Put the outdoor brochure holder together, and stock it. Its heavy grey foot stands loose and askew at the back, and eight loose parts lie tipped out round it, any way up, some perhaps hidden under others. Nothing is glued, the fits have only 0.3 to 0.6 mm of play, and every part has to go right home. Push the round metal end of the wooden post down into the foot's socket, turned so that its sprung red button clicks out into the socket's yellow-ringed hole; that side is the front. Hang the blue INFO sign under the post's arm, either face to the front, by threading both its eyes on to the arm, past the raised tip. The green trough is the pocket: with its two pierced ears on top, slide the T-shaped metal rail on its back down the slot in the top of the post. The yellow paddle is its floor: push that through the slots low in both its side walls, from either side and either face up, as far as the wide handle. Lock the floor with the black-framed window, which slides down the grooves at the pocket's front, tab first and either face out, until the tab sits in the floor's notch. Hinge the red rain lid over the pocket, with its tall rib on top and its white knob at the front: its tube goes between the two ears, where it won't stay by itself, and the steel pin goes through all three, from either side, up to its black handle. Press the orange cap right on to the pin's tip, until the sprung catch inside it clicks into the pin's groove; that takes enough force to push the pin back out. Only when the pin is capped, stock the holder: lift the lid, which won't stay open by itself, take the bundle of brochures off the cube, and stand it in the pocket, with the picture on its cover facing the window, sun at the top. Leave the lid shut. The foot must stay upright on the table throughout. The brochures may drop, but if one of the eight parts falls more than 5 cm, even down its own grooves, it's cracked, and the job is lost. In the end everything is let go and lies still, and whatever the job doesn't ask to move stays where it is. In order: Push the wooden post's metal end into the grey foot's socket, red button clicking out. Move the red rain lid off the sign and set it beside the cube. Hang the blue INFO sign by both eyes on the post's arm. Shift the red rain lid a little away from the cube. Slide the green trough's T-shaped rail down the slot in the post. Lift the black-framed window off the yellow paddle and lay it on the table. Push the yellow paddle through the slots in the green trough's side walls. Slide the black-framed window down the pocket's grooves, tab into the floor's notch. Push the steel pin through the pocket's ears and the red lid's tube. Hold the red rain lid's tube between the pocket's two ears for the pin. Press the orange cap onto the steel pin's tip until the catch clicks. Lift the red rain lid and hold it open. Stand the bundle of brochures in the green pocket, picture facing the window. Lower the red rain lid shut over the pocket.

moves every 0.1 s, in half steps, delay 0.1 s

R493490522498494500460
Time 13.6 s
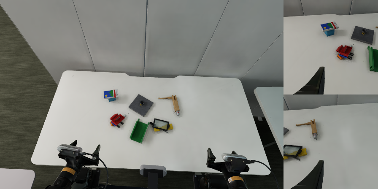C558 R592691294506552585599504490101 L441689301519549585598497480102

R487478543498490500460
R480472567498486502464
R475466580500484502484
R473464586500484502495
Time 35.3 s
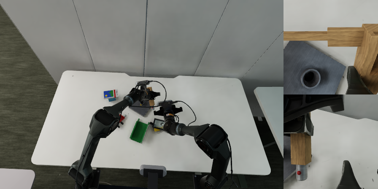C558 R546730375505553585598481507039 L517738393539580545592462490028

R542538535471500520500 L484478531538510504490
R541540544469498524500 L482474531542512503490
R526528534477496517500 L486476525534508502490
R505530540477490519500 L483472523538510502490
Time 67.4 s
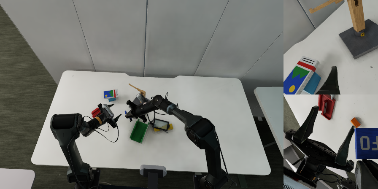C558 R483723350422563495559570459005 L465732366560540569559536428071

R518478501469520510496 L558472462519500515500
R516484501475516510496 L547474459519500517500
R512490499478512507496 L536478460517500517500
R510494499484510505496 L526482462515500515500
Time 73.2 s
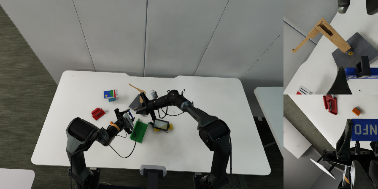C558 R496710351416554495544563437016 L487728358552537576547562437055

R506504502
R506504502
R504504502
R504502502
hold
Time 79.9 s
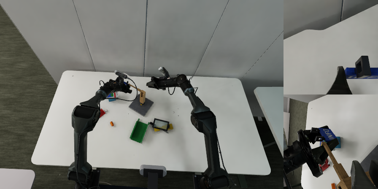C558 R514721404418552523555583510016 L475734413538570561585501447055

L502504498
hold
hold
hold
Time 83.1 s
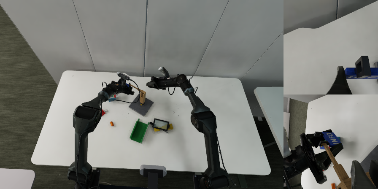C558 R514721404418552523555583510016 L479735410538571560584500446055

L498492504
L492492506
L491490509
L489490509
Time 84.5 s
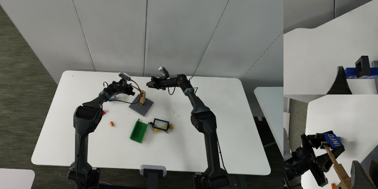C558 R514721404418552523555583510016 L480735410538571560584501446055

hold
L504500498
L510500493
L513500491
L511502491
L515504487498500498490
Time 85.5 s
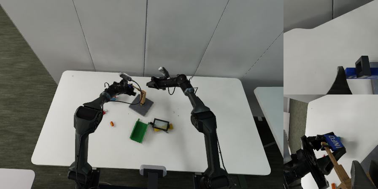C558 R514721404418552523555583510016 L482735409538570560584500446055

L515504487
L515504487
L515504487
L517504485
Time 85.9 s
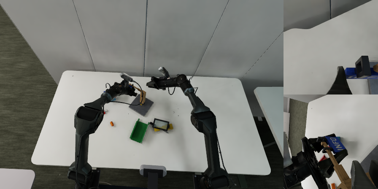C558 R514721404418552523555583510016 L484735408538570560584500446055

L519504485
L519504485
L519504485
L521504483
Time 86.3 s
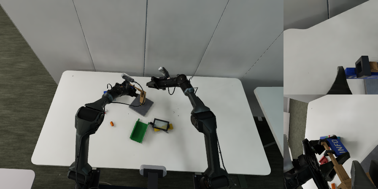C558 R514721404418552523555583510016 L486735407538570560584500446055

L519504485
L519504485
L521504485
L521504485
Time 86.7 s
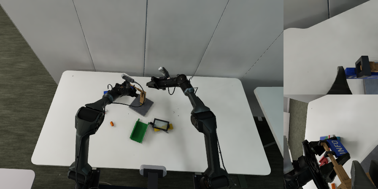C558 R514721404418552523555583510016 L486735406537570561585501447055

L521504487
L521504487
L521504487
L500500500500500500490
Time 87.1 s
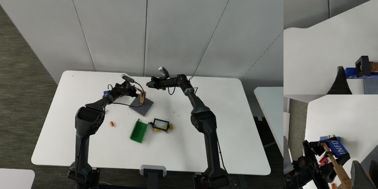C558 R514721404418552523555583510016 L486735406537570561585501448055

L500500500
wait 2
L494500502
L490500507500504502490
L487500509500504504490
L488500507
L492498506
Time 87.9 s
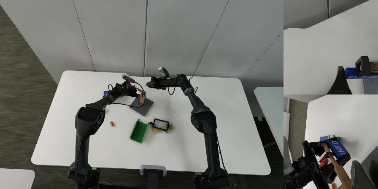C558 R514721404418552523555583510016 L486735406537570561585501448055

L494500504
L494500504
L496500502
L498500500
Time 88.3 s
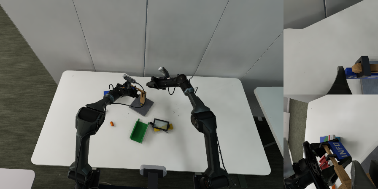C558 R514721404418552523555583510016 L488735405538571560584501446055

L498500500
L498500500
L496500500
L494500500
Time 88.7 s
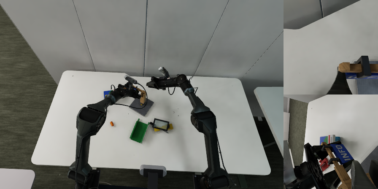C558 R514721404418552523555583510016 L490735404538571559584501445055

L490500503
L486500505
L482500507
L482500507
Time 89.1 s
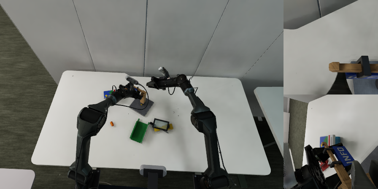C558 R514721404418552523555583510016 L492735403538571559584501445055

L483500509
L482500507
L484500507
L488500505
L492500504
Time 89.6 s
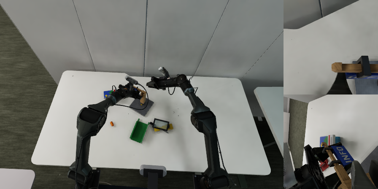C558 R514721404418552523555583510016 L491735403537571560584502446055

L496500502
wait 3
L500502500
L500504500
L500506500498502498490
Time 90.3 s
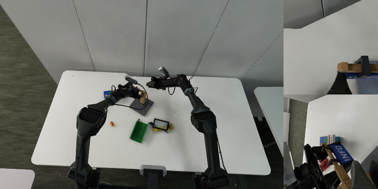C558 R514721404418552523555583510016 L490735403537571560584502446055

L502508500
L500508500498500498515
L502508500498500498515
L502508500498500498512
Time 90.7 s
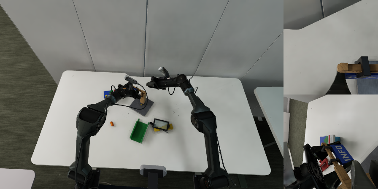C558 R514721404418552523555583510016 L490735404537570560584502446062

L502508500
L502508500
L502508498
L499502490
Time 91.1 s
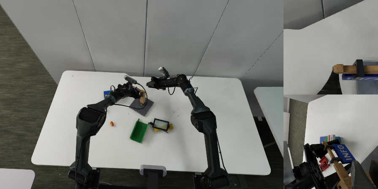C558 R514721404418552523555583510016 L490735404538570561584501446068

L495494482
L482474461496502500500
L468450444
L486456433488508501500
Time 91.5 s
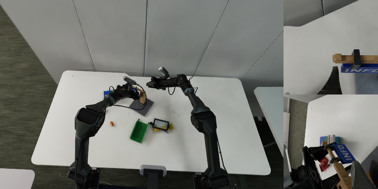C558 R514721404418552523555583510016 L488733400538571560584501446068

L508474429480514501500
L535496428470516500500
L555508422464518498500
L554506438470514498500
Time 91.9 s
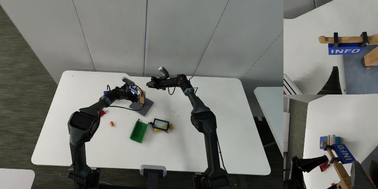C558 R514721404418552523555583510016 L488728390541577550581494442068

L552504439470512500500
L550508435466508502500
L542512441470506504500
L538520433466504508531
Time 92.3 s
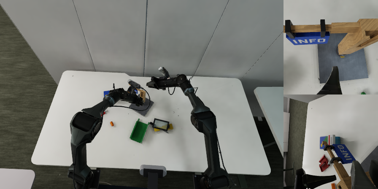C558 R514721404418552523555583510016 L497728381544583533578484439068

L533530426463504512531
L524528438469502510517
L518532433467500516500
L515534427465496520500
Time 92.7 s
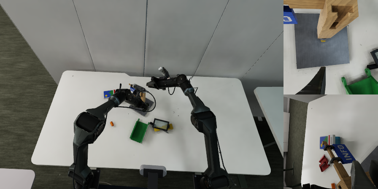C558 R514721404418552523555583510016 L502731371540590518578477442099

L510528441473496518500
L504532438473494522500
L500536432472492526500
L495542422468488532500
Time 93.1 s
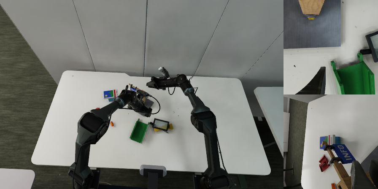C558 R514721404418552523555583510016 L504735361531595505582476447099

L489542423470488534500
L488532443480492527500
L487526455486492525500
L485524461487492523500
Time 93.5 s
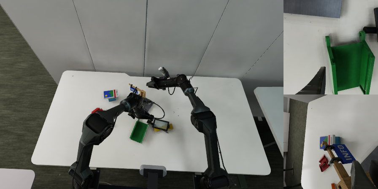C558 R514721404418552523555583510016 L503739350516598493588482455099

L486522463489492523500
L486520465489494521500
L488518473491496517500
L489516477493496516500
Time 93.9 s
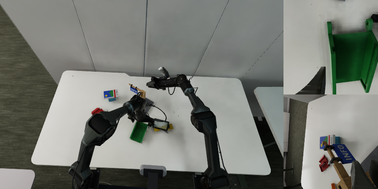C558 R514721404418552523555583510016 L501742345507599489591489460099

L489514479495496514500
L489514481497496514500
L487514481495498514500
L487514481495498512500
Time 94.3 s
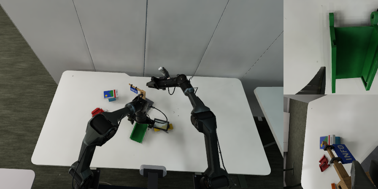C558 R514721404418552523555583510016 L501743343502599487592493463099

L489512483495500510500
L491510487497500510500
L491510489497500508500
L491510491498500506500
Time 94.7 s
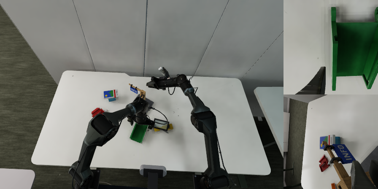C558 R514721404418552523555583510016 L500743341499599486593495464099

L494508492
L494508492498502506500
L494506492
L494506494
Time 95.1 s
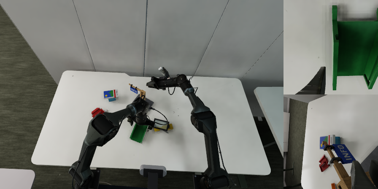C558 R514721404418552523555583510016 L500744341498599486593497463099

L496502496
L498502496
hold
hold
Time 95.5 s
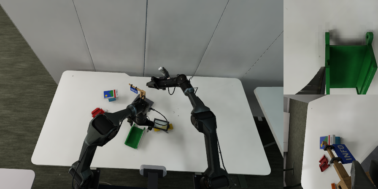C558 R514721404418552523555583510016 L499744340497599486593498463099

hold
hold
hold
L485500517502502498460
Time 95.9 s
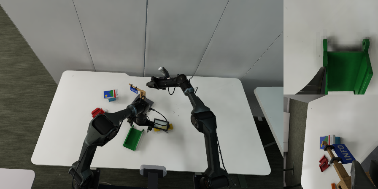C558 R514721404418552523555583510016 L499744340496599485593498463099

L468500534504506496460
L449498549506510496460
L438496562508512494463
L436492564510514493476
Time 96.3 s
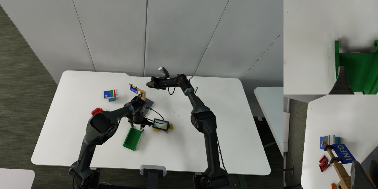C558 R514721404418552523555583510016 L493745344496599484592498460045

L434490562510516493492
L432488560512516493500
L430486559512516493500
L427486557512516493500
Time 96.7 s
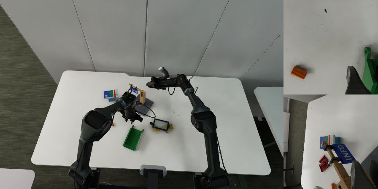C558 R514721404418552523555583510016 L481746352497599486589496454029

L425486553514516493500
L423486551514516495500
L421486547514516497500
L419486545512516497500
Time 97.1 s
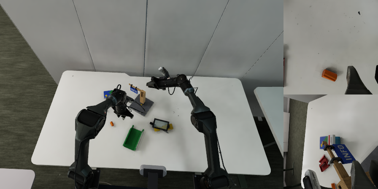C558 R514721404418552523555583510016 L469746359498599490585496447029

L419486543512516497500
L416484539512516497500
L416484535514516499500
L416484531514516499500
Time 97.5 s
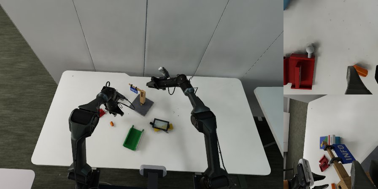C558 R514721404418552523555583510016 L455745364499600492580497440029

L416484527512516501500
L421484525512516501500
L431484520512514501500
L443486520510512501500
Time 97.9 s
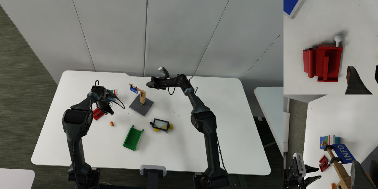C558 R514721404418552523555583510016 L442745367498600496575499434029

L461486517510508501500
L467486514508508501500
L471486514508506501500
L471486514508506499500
